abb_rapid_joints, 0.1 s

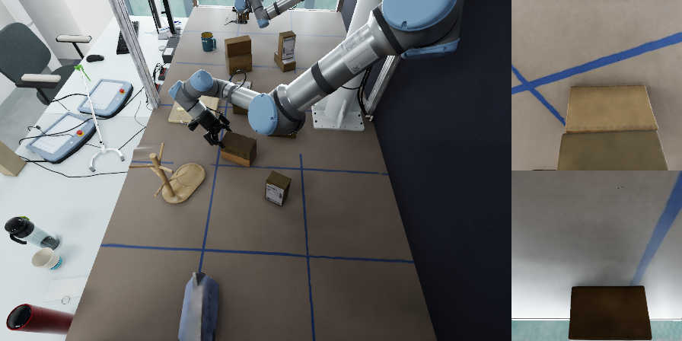R joints 67 -79 60 -78 77 -66, 563 -982 70, -1 -86 -52, 100 -1 0, 88. L joints -52 -149 -48 -49 -133 9, 549 320 93, -66 26 -70, -36 -93 0, 87. Camera 408 1111 1003, 1 -57 -82, -100 -3 1
T_ROB_R: MoveAbsJ [66.8,-78.8,60.2,-77.7,77.0,-65.6], vmax, fine, tool0;
T_ROB_R: g_MoveTo 87.8;
T_ROB_L: MoveAbsJ [-52.0,-149.5,-48.2,-48.8,-132.9,9.1], vmax, fine, tool0;
T_ROB_L: g_MoveTo 87.1;

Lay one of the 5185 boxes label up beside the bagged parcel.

T_ROB_L: MoveAbsJ [-51.8,-148.6,-49.1,-49.1,-133.4,9.0], vmax, fine, tool0;
T_ROB_L: g_MoveTo 83.5;
